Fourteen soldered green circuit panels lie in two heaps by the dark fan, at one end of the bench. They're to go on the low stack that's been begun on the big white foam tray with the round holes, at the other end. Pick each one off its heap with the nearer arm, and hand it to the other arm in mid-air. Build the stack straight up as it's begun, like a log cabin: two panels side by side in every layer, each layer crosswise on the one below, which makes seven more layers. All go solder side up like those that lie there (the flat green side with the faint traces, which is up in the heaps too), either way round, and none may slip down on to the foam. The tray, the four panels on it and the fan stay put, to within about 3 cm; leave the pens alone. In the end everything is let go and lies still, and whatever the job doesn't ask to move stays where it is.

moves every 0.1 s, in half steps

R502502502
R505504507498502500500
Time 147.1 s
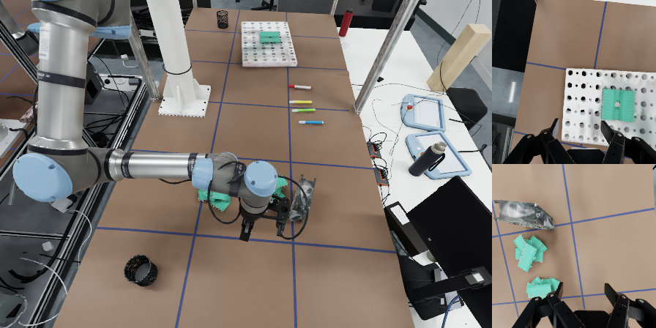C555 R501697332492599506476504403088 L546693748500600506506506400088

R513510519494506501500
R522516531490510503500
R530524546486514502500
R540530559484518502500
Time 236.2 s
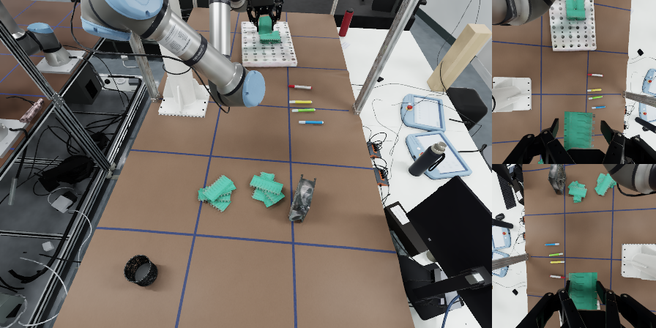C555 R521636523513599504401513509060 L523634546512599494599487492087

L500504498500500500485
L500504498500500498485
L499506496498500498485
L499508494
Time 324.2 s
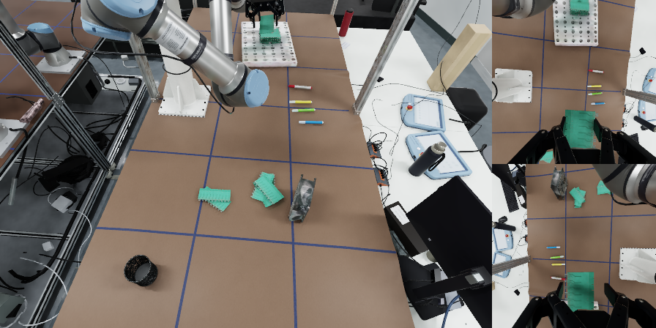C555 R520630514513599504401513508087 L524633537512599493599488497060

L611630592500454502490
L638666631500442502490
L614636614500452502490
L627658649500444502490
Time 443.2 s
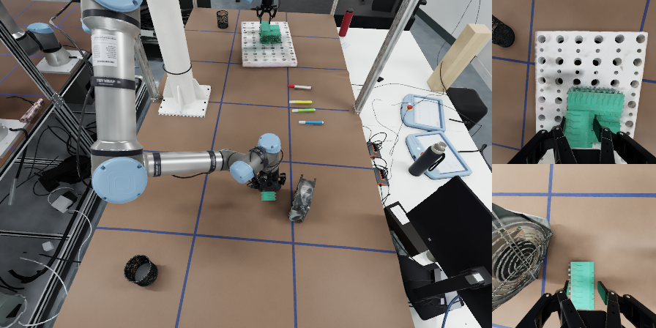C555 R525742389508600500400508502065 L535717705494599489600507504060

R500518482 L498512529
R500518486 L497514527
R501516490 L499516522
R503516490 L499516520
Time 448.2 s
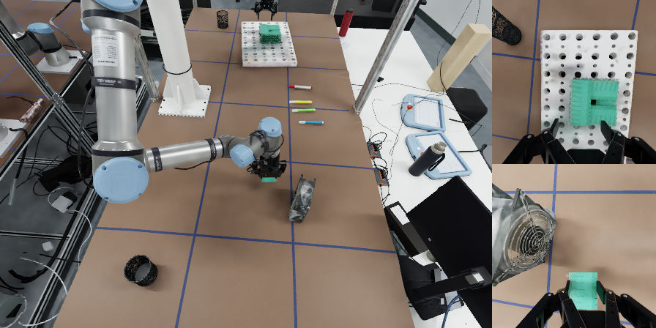C555 R525730401508600500400508503060 L533707695495600492600505502087

R495404612502502498490 L491420374
R495402614 L491418370501504496500
R496392626 L491410358501504496500
R496382638 L490402346501504494500
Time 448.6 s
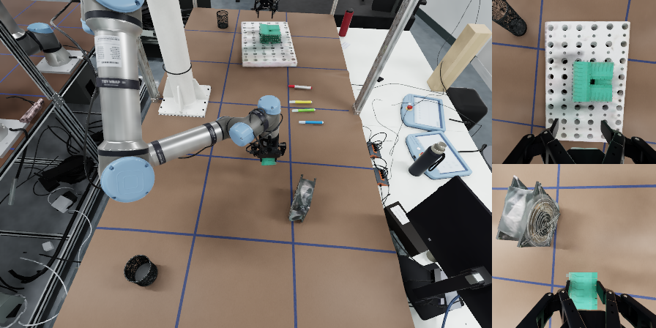C555 R525718415508600501400508503060 L532698680497600492600503501087

R496408607 L492422380
R497404611 L490420376
R495402614502502498490 L489418372501504496500
R494392626 L489410358501504494500
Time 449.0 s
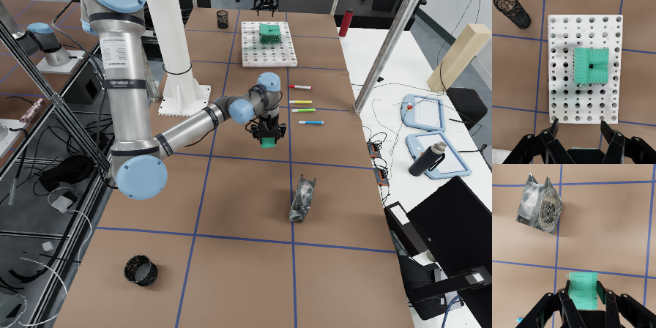C555 R524706429509600501400509504060 L531688664499600493600501500087

R496382636 L490402346501504494500
R496408607 L490424380
R496404609 L490422376
R495402614502502498490 L489418372499502496500
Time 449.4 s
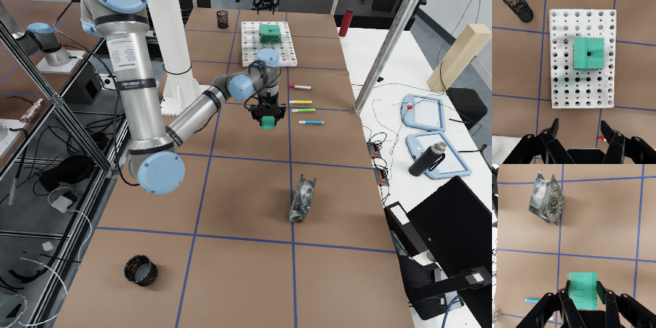C555 R524693443509600501401509504060 L530678648501600493600499499087

R494392626 L489410358499504494500
R496382638 L488402346501504494500
R496408607 L490422380501504494500
R497404611 L490420376501504494500
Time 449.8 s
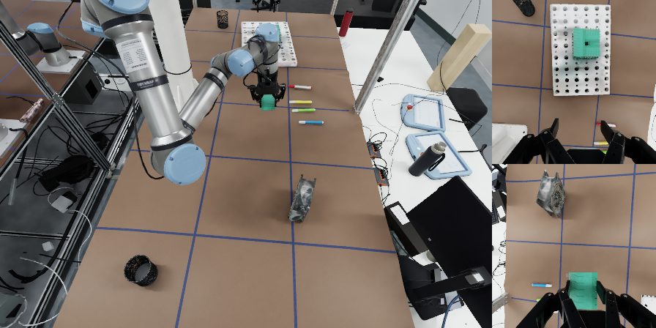C555 R524681458510599502401510505060 L529668632503600493600497497087

R495402614502502500490 L489418372501504494500
R495392628 L490410360501504494500
R494382638502502498490 L488402348499504494500
R496408607 L490424380
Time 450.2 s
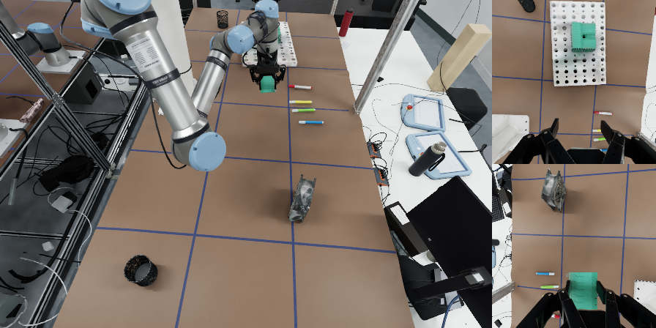C555 R523668472510599502401510506060 L528658616505600494600494496087

R495404612 L490420376
R495400614 L489418372499502496500
R495390628502502498490 L489410358501502496500
R496382638 L488402348501502494500
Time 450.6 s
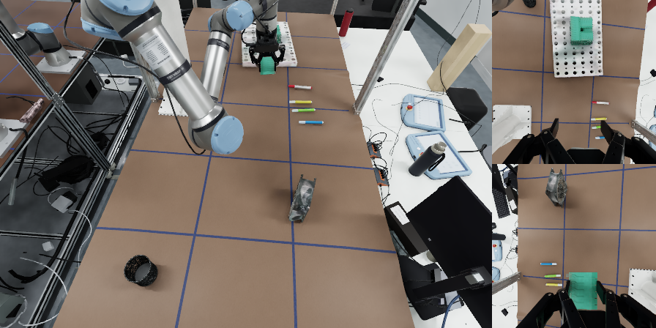C555 R523656486511599503401511506060 L527648600507600493600493495087

R496408607 L490422380
R497406611 L490420376501502496500
R495402614502502500490 L489418372501504496500
R496392626 L487410358501504496500
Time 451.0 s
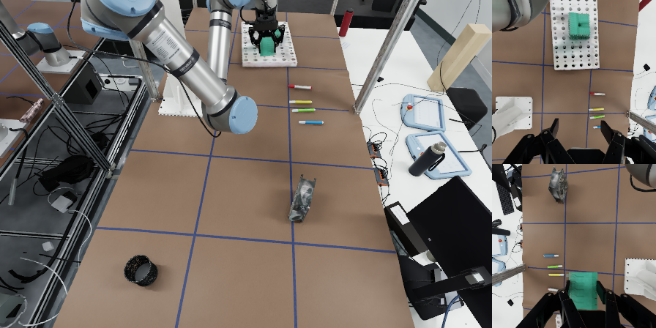C555 R523644500512599503401511507060 L526638585509599494599491494087

R496382638502502498490 L488402348501504494500
R496408607 L488422381
R497404611 L490420376
R495400616 L489418372499502496500
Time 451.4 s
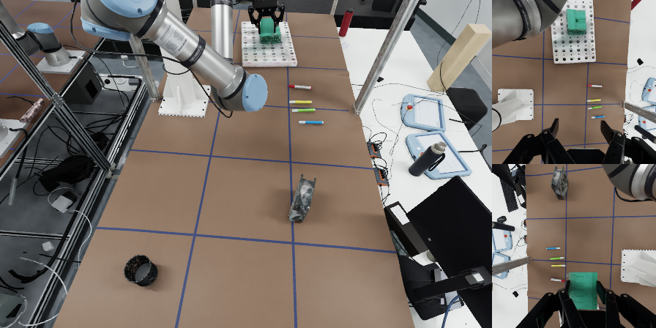C555 R522632514513599504401512508060 L525628569511599494599489492087

R497404611 L490420376
R496408605 L490424382
R496434577 L491444414
R497456551 L493462444
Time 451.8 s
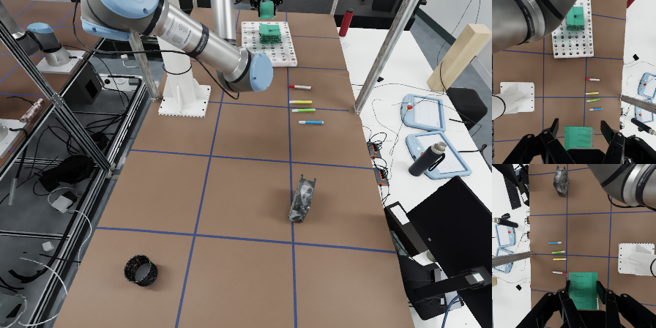C555 R522622526513599504401512508060 L524620555512599494599488492087

R498476529 L496478468
R498488516 L496488484
R499496508 L497494492
R501498504 L497496496
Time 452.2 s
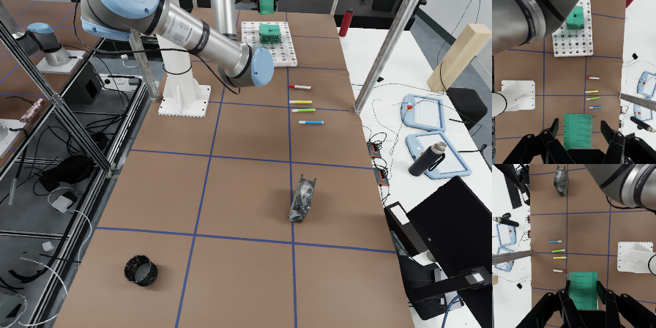C555 R522619529513599504401512508060 L524618552512599494599488492087

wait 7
L502502502
hold
hold
hold
hold
L502502498500500500485
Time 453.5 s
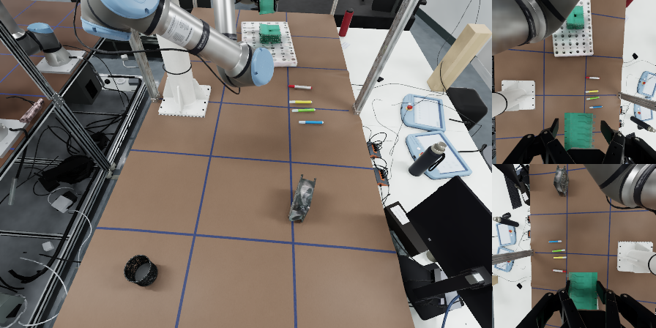C555 R522619529513599504401512508060 L524618552512599494599488492087

L499504496500500500485
L499504496500498500485
L499506494
L497506494
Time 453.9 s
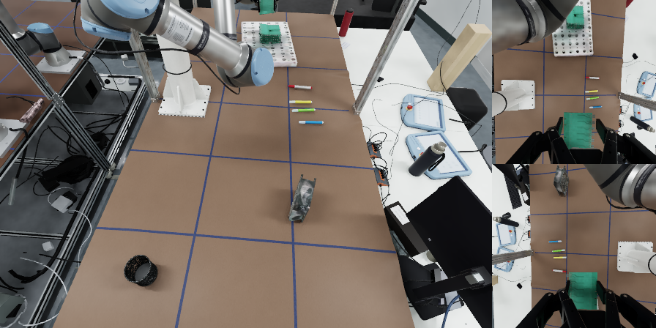C555 R522619529513599504401512508060 L524618552512599494599487492072

L497508492
L497508492498498500500
L497506494
L497506494
